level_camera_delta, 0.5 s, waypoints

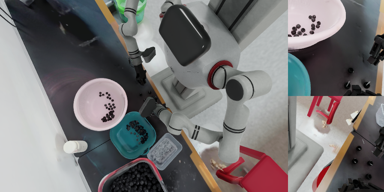R -3 1009 345, 25 80 -55, -45 -41 -79, 15. L 22 1000 233, -34 79 50, 55 -26 79, 0. Camera 1046, 0 97 25, 100 0 0

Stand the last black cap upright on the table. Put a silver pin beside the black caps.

R503501496494521469494 L497500505511513520499
